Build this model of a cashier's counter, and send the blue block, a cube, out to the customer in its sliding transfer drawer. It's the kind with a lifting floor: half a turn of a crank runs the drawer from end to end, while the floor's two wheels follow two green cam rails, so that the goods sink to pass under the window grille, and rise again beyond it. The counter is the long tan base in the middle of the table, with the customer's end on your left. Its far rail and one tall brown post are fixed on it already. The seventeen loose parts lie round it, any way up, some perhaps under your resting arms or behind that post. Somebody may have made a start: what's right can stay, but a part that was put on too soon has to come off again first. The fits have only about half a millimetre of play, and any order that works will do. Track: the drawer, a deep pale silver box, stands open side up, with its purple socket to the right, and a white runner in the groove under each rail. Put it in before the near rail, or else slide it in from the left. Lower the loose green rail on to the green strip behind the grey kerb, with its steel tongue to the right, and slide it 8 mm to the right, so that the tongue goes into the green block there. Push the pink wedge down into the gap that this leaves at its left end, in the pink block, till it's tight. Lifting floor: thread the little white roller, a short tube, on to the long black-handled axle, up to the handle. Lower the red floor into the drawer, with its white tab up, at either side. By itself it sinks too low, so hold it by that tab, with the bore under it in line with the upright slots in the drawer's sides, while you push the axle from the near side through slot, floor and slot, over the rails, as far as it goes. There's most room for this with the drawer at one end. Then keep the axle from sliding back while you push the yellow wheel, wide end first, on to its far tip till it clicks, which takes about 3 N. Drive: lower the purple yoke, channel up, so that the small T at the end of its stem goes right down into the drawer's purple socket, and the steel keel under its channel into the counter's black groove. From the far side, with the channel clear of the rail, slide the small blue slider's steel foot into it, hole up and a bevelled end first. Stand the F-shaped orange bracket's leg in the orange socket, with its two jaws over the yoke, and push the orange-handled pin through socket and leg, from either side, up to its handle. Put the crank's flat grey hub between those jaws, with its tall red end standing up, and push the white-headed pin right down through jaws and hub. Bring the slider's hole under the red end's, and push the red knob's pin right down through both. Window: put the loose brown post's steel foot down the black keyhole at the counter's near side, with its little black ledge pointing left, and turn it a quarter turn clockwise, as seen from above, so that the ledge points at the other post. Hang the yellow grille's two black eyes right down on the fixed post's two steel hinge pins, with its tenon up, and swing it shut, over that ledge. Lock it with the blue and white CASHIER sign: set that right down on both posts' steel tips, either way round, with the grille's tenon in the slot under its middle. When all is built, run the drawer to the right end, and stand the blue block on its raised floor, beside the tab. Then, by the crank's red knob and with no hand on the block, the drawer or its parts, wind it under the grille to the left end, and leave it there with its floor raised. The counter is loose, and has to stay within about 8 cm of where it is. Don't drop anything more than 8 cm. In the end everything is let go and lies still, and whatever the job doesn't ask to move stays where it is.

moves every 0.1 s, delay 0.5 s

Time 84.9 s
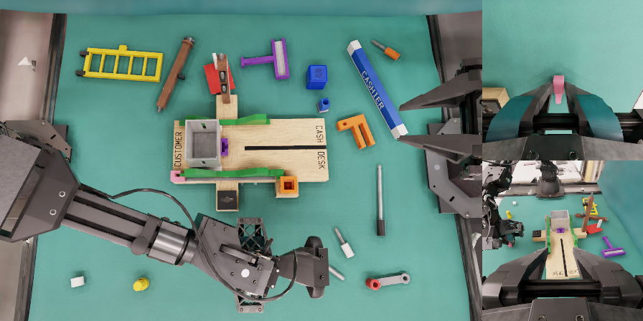C578 R555607288408538506507501600033 L506669237495600503500503400014

L502493500
L502494501
L501496501
L501497500
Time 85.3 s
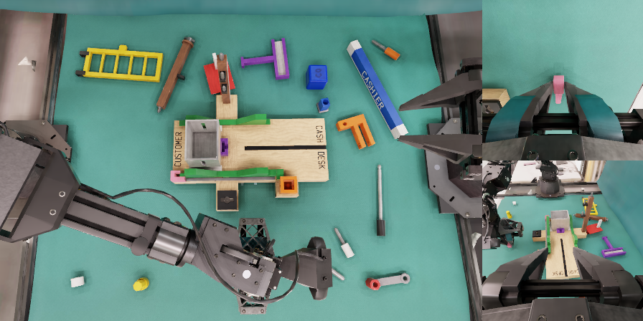C578 R555607288408538506507501600033 L508668236497600502500502400014

hold
hold
hold
hold
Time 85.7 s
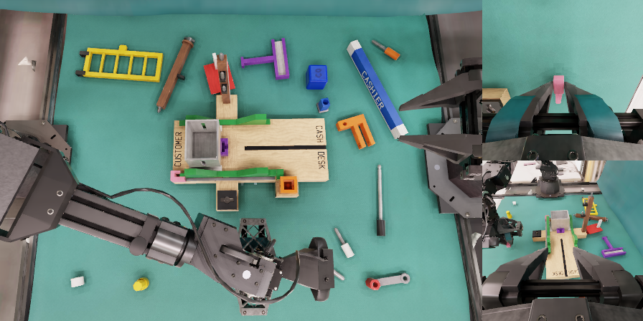C578 R556607288408538506507501600033 L508667236498600502500502400014

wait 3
L500505501
L500511503501499501490
L500513503
L500515503501499501490
L499516502
L498517502
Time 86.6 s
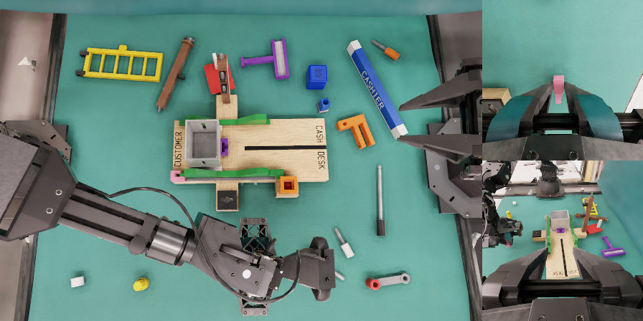C578 R556607288408538506507501600033 L509666236498600502500502400014

L497516502
L496517502
L496516502
L496516502
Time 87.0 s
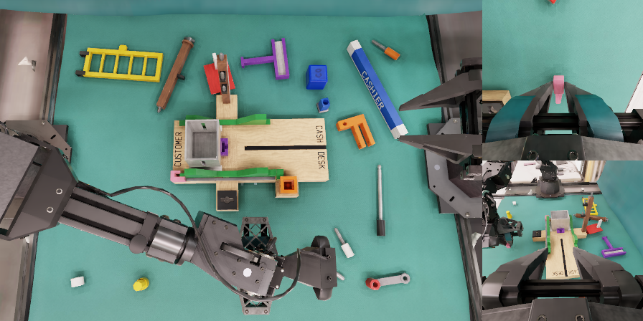C578 R556607288408538506507501600033 L510666236500600501501501400014

L496515502
L496515503
L496511502
L498507502
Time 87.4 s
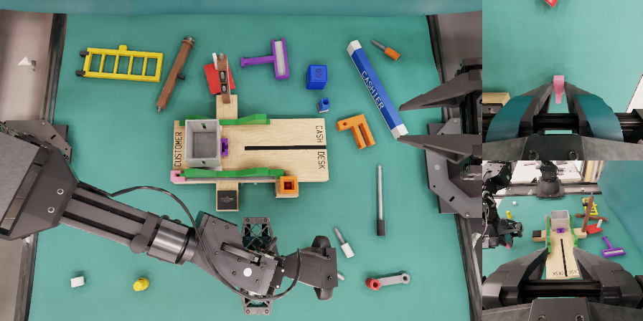C578 R556607288408538506507501600033 L510667236501600501501501400014

L497505501
L498503501
L498501500
hold
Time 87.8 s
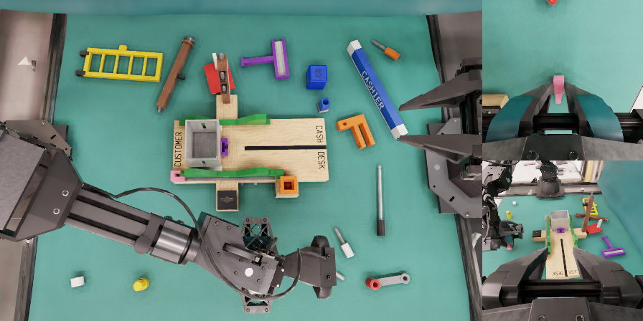C578 R556607288408538506507501600033 L510669237499600502501502400014

hold
hold
hold
R500500500500500500488 L500500500499501499514
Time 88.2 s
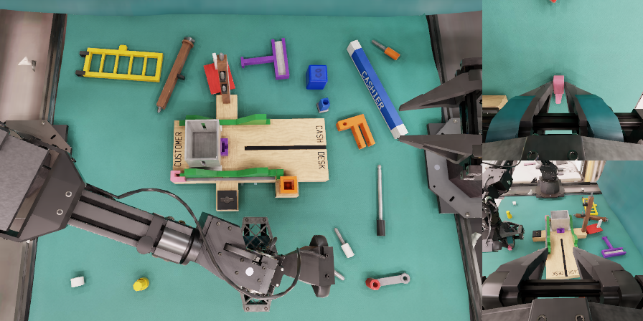C578 R556607288408538506507501600033 L510670237499600502501502400014

R500500500500499500488 L500500500499500500508
R500500500500500500493 L506487498498500497505
L512475496498500494500
L501467500499501496500
R500501498 L489460504500500500500
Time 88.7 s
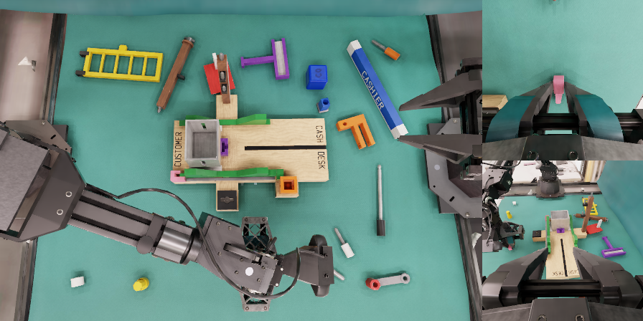C578 R556607288408538506507501600031 L509671237498600502501502400015

R500501498 L486450513499500496500
L487444519497500492500
L489438526495500486500
L487439530495499484500
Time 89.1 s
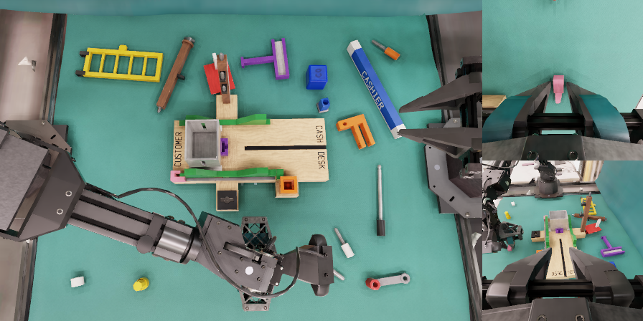C578 R556607288408538507508501600022 L509669237499600502501502400022

R495494500 L482443532495499483500
R490487501 L478446532496499482500
R476486494497498493500 L473451533496499481500
R466489486494496484500 L470455534497499480500
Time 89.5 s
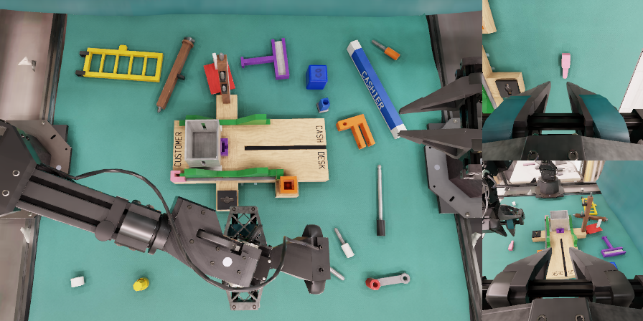C578 R556607288408538506507501600022 L505654241503600500501500400022

R455498476492494476500 L466461535498499479500
R450503471492494473500 L463465535499498479500
R449513466494495471500 L460470535500498477500
R451521463495496470500 L458475535501498475500
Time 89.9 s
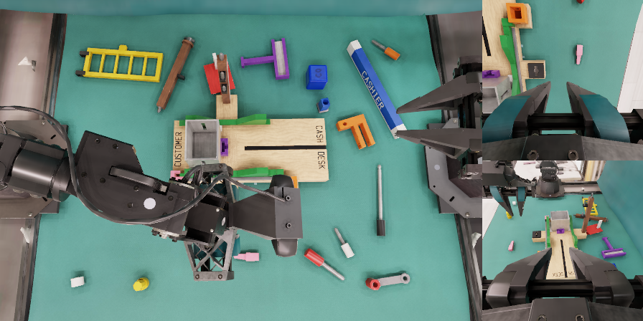C578 R553606288408540505506501600022 L499634253523597495502494400022

R457529459497496470500 L456481535503497473500
R463535458499496471500 L455486534503496472500
R469539457501497472500 L454495531505495472500
R472540457502497474500 L454501529506494473500
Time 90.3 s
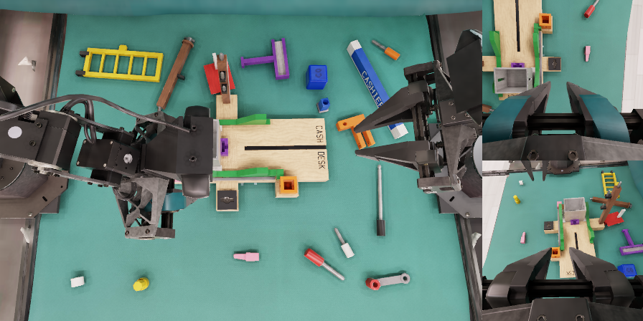C578 R537608279425565495501509600022 L486618266548588493502491400022

R473540458503498477500 L464503522507495476500
R473540459503498479500 L473501520508494478500
R473541461504499482500 L487503512505496488500
R472540463504499485500 L497504504502499496500
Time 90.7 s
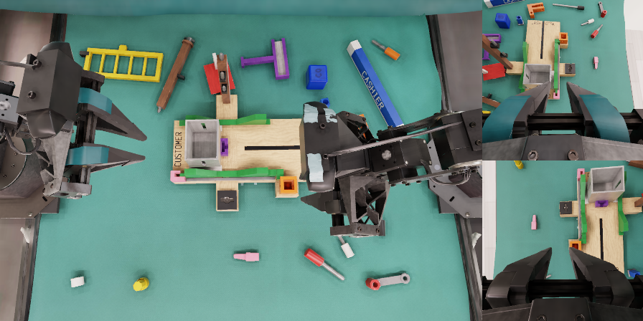C578 R522623264456589489501512599022 L470609279575566498503493400022

R480530470503499489500 L503505501
R489519477503499492500 L504505500
R494503488501500497500 L504506501
R496492496 L504505501
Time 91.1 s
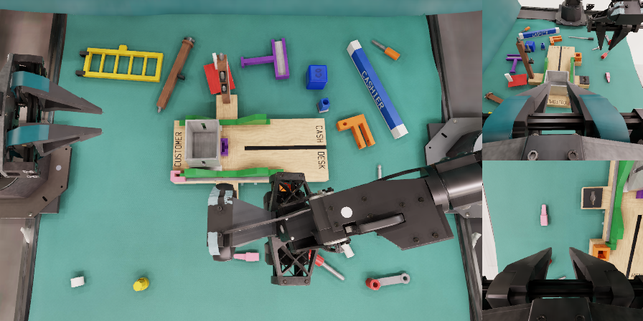C578 R512642249487599493501507600022 L456606287592539508509499400022

R496485500 L504506501
R496484501 L503504500
R496483501499502503500 L502501500
R497485501
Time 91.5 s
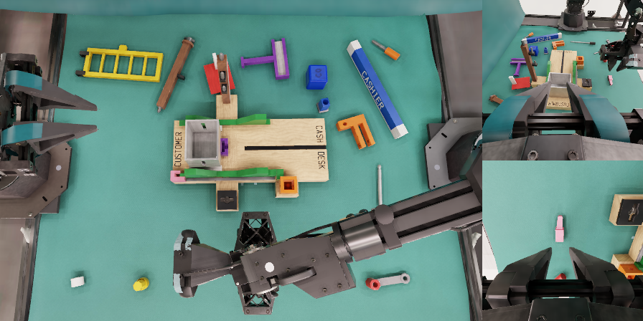C578 R507658239504600498499502600022 L455606288593536509509500400022

R497486501
R497489501
R498493501
R499497501
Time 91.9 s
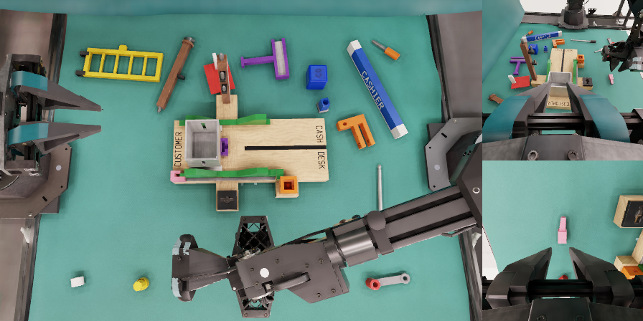C578 R507659238505600498499502600022 L456607288592537509510500400022

hold
hold
hold
R506516504501500498500
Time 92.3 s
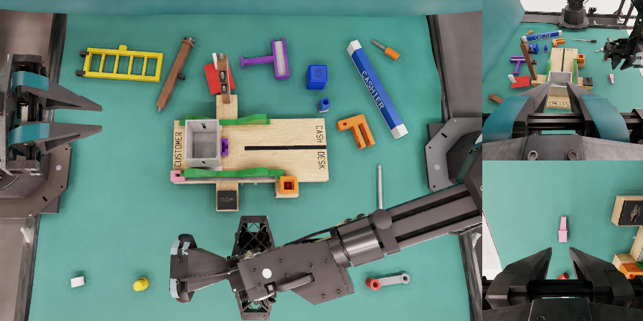C578 R506656238503600497500503600022 L456608288592538509510500400022

R510531508501501497500
R507534507500501498500
R501532505500501500500
R501529504
R504529502
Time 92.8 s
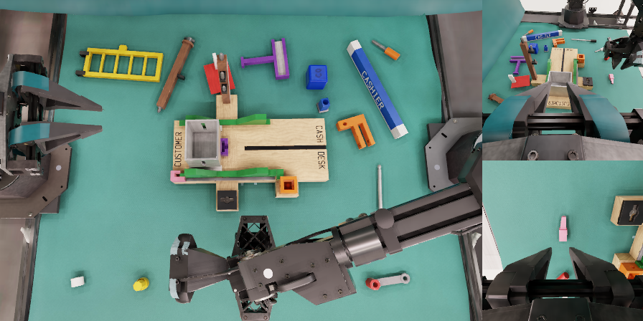C578 R506656238502600497500503600022 L456608288592538509510500400022

R505526502501500497500
R505524501501499497500
R505520501
R506517501501499497500
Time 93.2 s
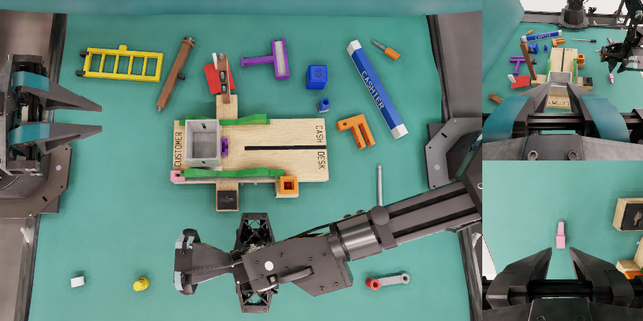C578 R506661239499600496501504600022 L456608288592538509510500400022

R506516501
R506515502
R507514503501500497500
R507515502501500497500
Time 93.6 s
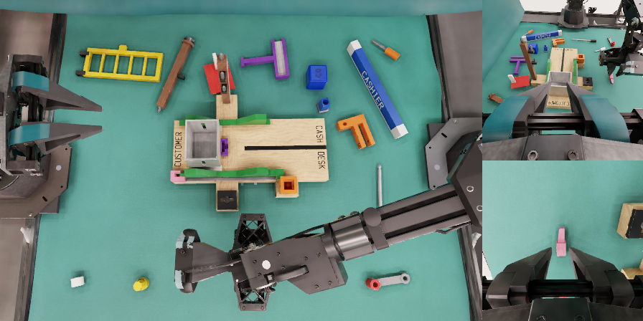C578 R505665239498600496501504600022 L456608288592538509510500400022

R505511502
R504507501
R502504500
hold
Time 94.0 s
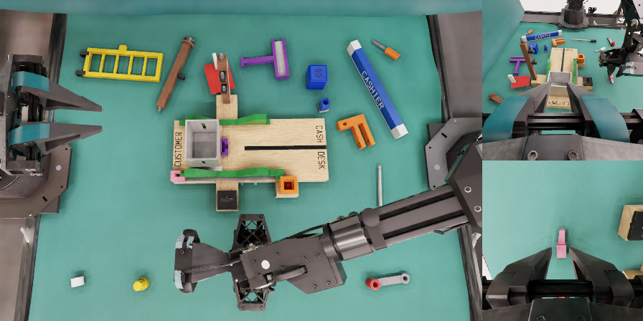C578 R505666239498600496501504600022 L456608288592538509510500400022

hold
hold
hold
hold
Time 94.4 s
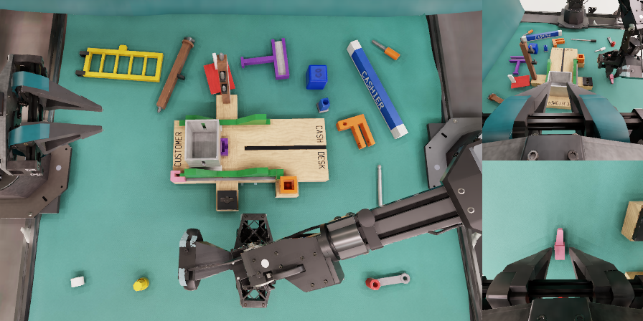C578 R506669239500600496502504600022 L456608288592538509510500400022

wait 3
R500500501500500500478
R500500500500500500478
R500500500500500500486
R500500501500500500486
R501500500500499500486
hold
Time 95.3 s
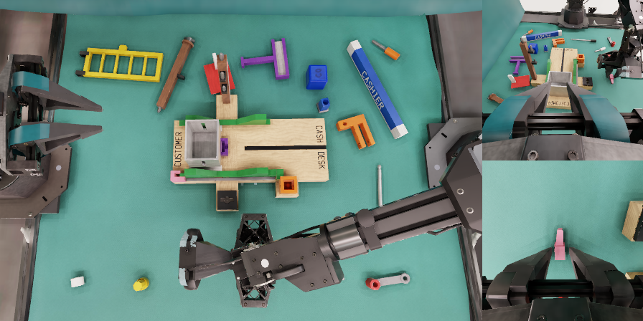C578 R506669239500600496502504600018 L456608288592538509510500400022

hold
hold
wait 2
R508487502498504499490 L519486491500504508500
R517475505497507499490 L539471482500507517500
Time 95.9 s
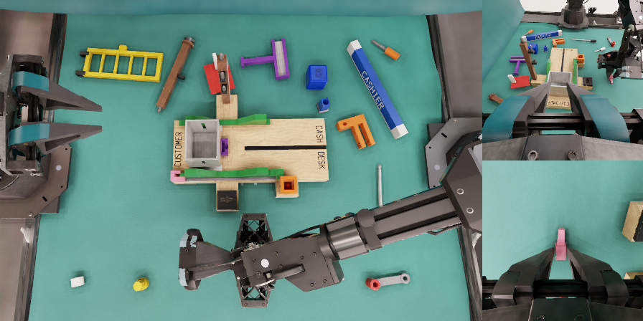C578 R506669239500600496501504600014 L456608288592538509510500400022

R519470505492515497490 L552472471503510525500
R517470503488522496490 L554479466505509529500
R516475502487526493490 L553487460507507530500
R516477501486527491490 L551494456509505530500
R514477497486526489490 L544501450512502529500
R513477495486525489490 L539505446515500527500
R510478494486525488490 L533509443517498523500
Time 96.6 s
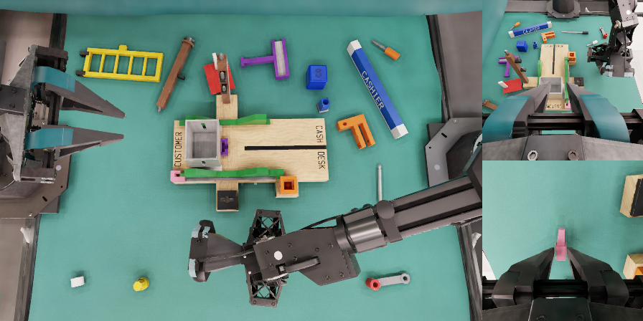C578 R513665240504599490512509599014 L470600281582557502501501400022

R507479493486525487490 L530511443517496519500
R503480492486524486490 L527516445516495515500
R499480492485523486490 L525519448515494511500
R496480492485523486490 L516517460513495508500
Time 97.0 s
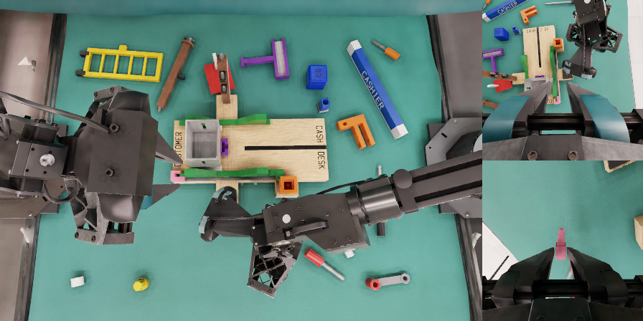C578 R519659240510596473545520587014 L488600263555583506494512401022

R493480492486523485490 L506510471511495505500
R489481492486523484490 L501498487506496501500
R485481492485522484490 L498491498502497499500
R481479494484522485490 L498486505500498498500
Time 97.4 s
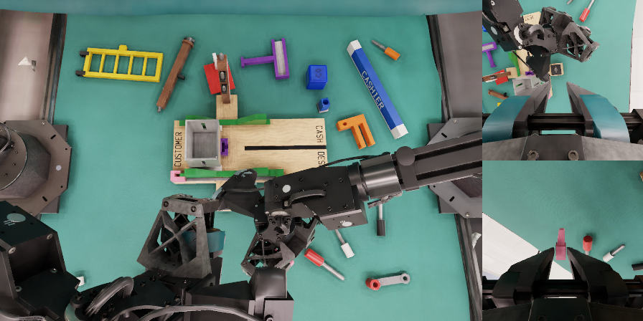C578 R523654237515588454572523566014 L500609242533591526492530405022

R479476497484522485490 L498487506
R477473499484522485490 L498486507
R476469501484522486490 L499487506
R475466503483521486490 L499488506
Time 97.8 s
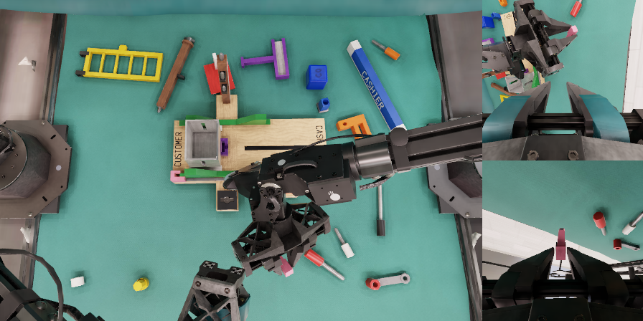C578 R522649234514576436591515539014 L503616230524589538492540409022

R475463506482521486490 L499489505
R476465509483519487490 L499490504
R477468511484517488490 L499493503
R484477507489511493490 L500497502
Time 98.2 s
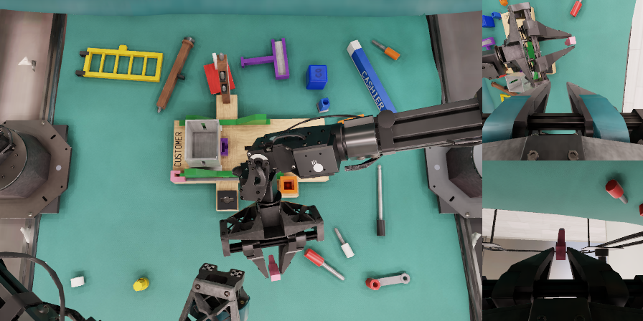C578 R517641233508561421599501510014 L503616230524589538492541409022

R491486503494505498490 L500499502
R496492500497501500490
R497494499
R497494499
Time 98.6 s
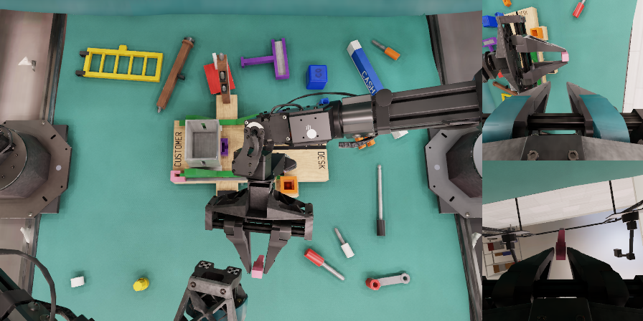C578 R509630235494543410597480484014 L502613231525589538493541409022

R498494499
R498495499
R498497500
hold
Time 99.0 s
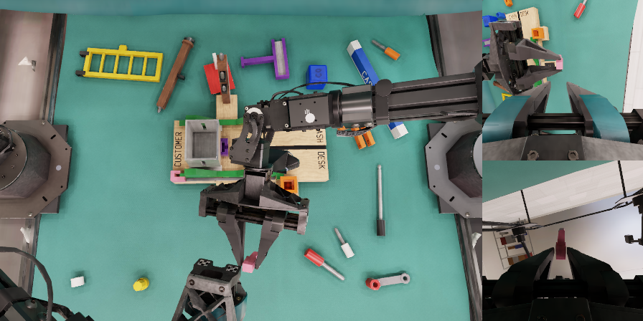C578 R507628236491539409596478481014 L502613232525589538494541409022

hold
hold
hold
hold
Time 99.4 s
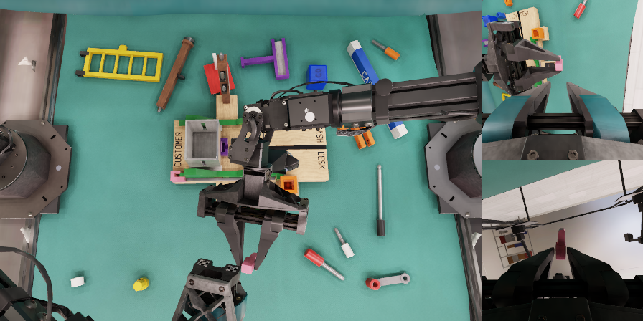C578 R507626236491538408596478481014 L502613232525589538494541409022

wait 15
L500513507501500501500
L500527513502500503500
L505527513501500501500
L510521511499499499500
L509514507
L507513506
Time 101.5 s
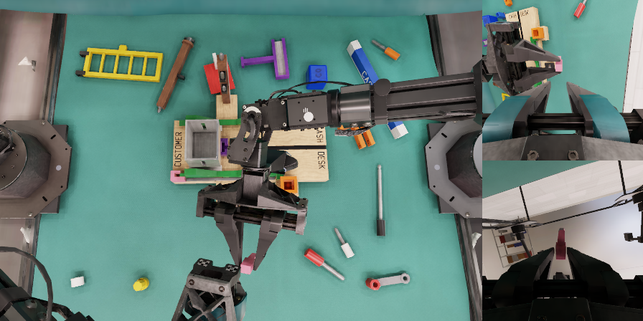C578 R507626236491538408596477482014 L502614232525589538493541409022

L506510504
L506508503499500499500
L505507502
L504506502
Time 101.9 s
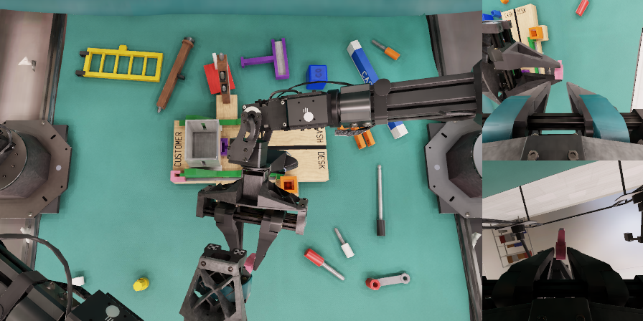C578 R507626236491538408596477482014 L504622236524589538493541409022

L502505501
L501505501
L501505500
L501505500
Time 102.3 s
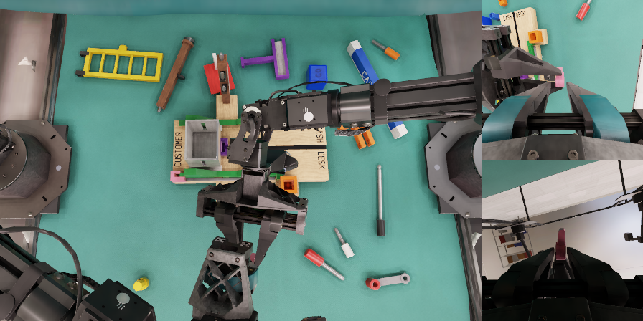C578 R507626236491538408596477482014 L506624237526589537494540409022

L501504500
L500505500
L501505500
L501504500
L500502500
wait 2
L500500500500500499478
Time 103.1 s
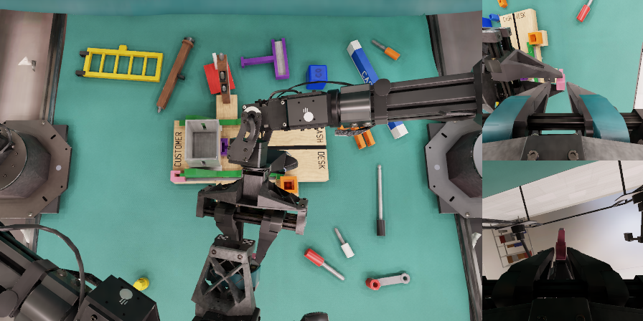C578 R507626236491538408596477482014 L507625237526589537494540408022

L500499500500500499478
L501500501500501499488
L501500501500501499488
L500499501500500499488
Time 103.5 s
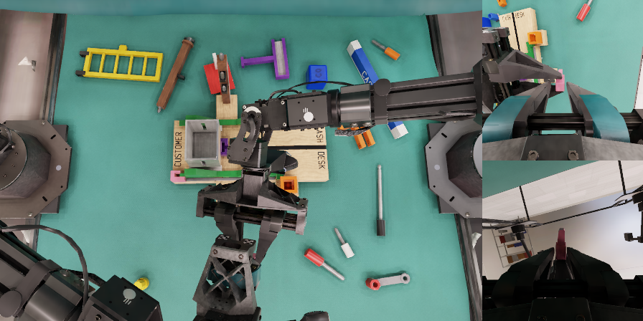C578 R507626236491538408596477482014 L507625237525589537494540408022

R500498499 L500498500
R500498499
R500498499 L500498501
R500498499 L500497501
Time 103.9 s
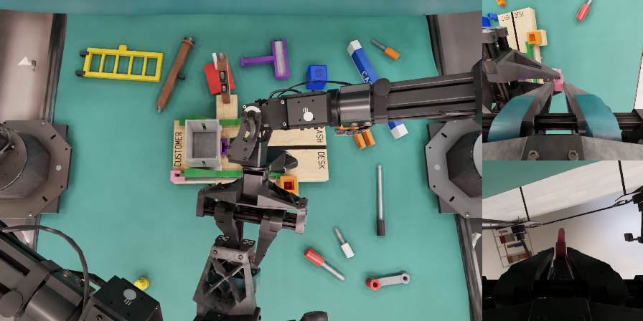C578 R507627236491538408596477482014 L507626237526589537495540408012

L500498500
hold
R501498499 L501498500
hold
hold
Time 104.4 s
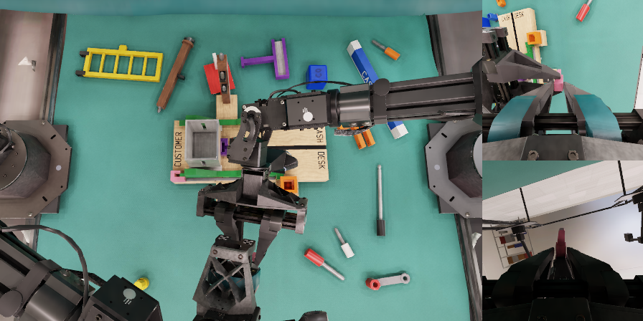C578 R507627236491538408596477481014 L507626237526589537494540408012

hold
R500499500500500500514
R500500500500500500510
R500495500500500502506
R499491501502499503500
R508487515501499501500
R518484529501499499500
R524486535509499507500 L499499498
R527488536516499515500 L496503494
R530489529521497521500 L490505483499504503490
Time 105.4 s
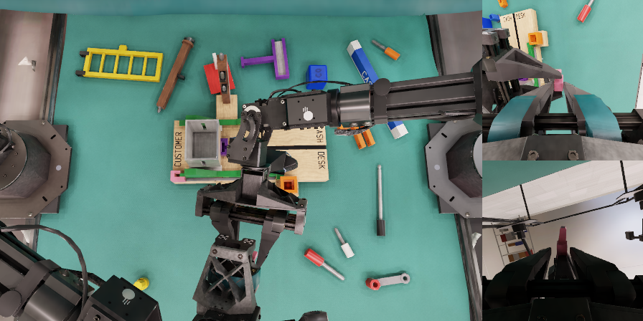C578 R506625236490537408596477481024 L507626238526589538495540409012

R533491523523495524500 L485509473498505505490
R537493520524492524507 L474510472497505507490
R539495517524491523500 L467508474498504507490
R530504519524493522514 L473507503497503507490
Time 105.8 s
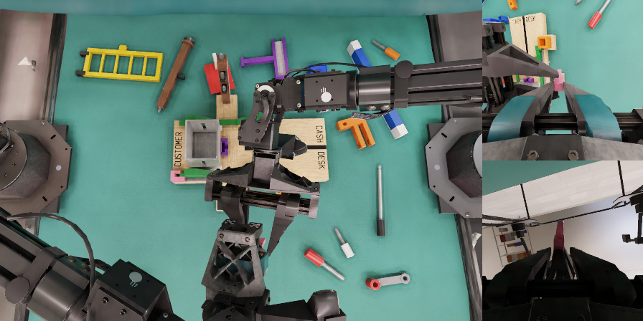C578 R510622243489541410597484480024 L511623244528587540500542409012

R526508521525494521500 L479509530495500508490
R525509522525493520494 L474516548493499510490
R524509523526492520487 L466520556491497511490
R524510522526492519492 L456519552489497511490
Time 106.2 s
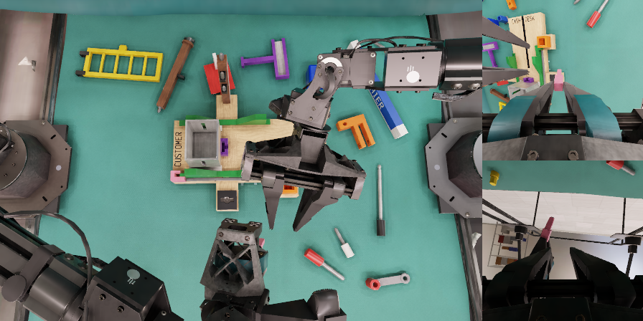C578 R520617251477558422597518485024 L508624241527589538496540409012

R523509523526491519500 L450518548489496510490
R521509523527491518500 L445522540489496510490
R521509524527491518500 L442525536488496509490
R520509523527490517500 L452537529487495509490
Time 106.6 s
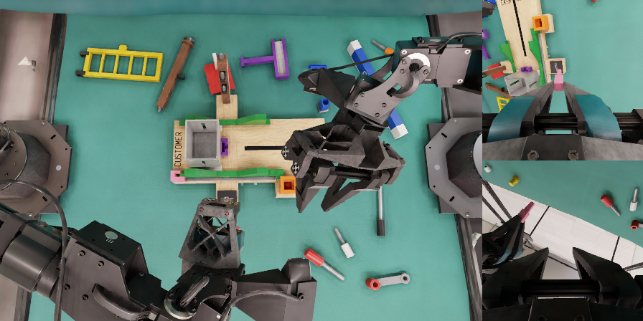C578 R528616258464569438588547501028 L499627250518593532492534406012

R519509524528490517500 L462547525486493509490
R517508523528491516500 L479541515489494507490
R517508523528491516500 L490528507493496504490
R516507522529490515500 L496520501496498503490
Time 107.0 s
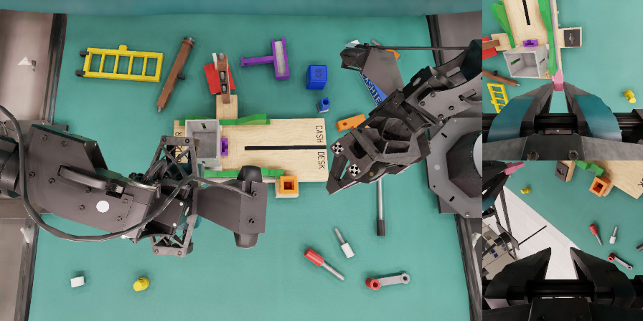C578 R536616266449574456571565527024 L483632267507598520494520402012

R516508522529491514500 L498519499496500503490
R515507521530492514500 L499517500497500503490
R514507520530492513500 L499516501498499503490
R513506518530491513500 L497514499498499503490
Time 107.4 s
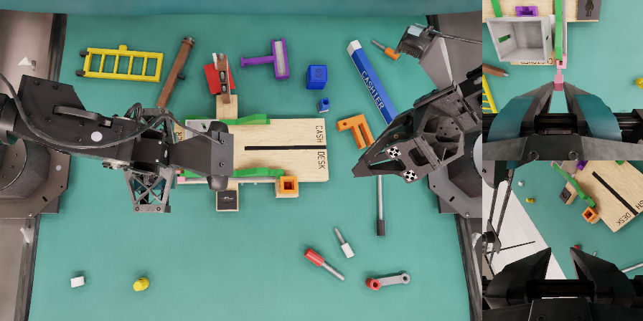C578 R543614274435571472550567554024 L472643276500600506501506400012

R512506518530492512500 L496513499498500503490
R511504517531493513500 L495512499499500504490
R510501516531494513500 L495511499499500504490
R504498513528495510500 L495511498499500504490
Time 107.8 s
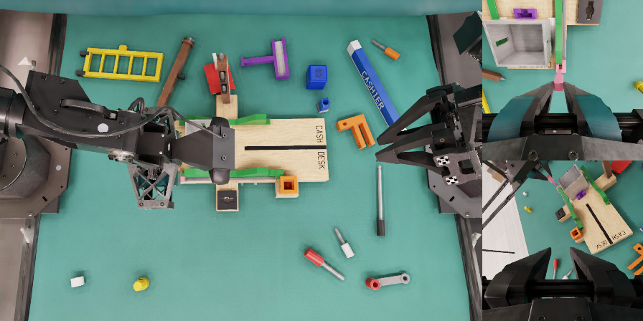C578 R550612280422562487530554579024 L473645277501600503502503400012

R499497510525495507500 L495511498499500504490
R496501506516497502500 L496508499
R495506505508499499500 L498505499
R495509503504499496500 L498503500
